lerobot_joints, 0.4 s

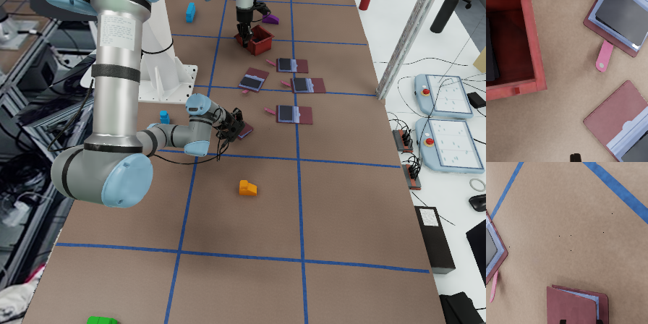R joints 19 -96 104 -25 85 121, 349 -298 41, 39 42 -82, -56 -60 -57, 31. L joints -29 -111 -113 -100 -110 -104, 356 174 109, 4 -17 -98, 48 -86 17, 0. Camera 407 -1153 1001, -2 59 -81, 100 6 1
{"right_j1.pos": 19.5, "right_j2.pos": -95.7, "right_j3.pos": 103.9, "right_j4.pos": -25.2, "right_j5.pos": 85.1, "right_j6.pos": 120.8, "right_grip.pos": 35, "left_j1.pos": -28.7, "left_j2.pos": -110.6, "left_j3.pos": -113.0, "left_j4.pos": -99.6, "left_j5.pos": -110.2, "left_j6.pos": -103.6, "left_grip.pos": 0}

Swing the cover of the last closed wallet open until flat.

{"right_j1.pos": 21.0, "right_j2.pos": -95.2, "right_j3.pos": 107.4, "right_j4.pos": -29.1, "right_j5.pos": 86.5, "right_j6.pos": 120.4, "right_grip.pos": 36, "left_j1.pos": -29.9, "left_j2.pos": -108.2, "left_j3.pos": -114.7, "left_j4.pos": -97.1, "left_j5.pos": -110.7, "left_j6.pos": -104.7, "left_grip.pos": 0}
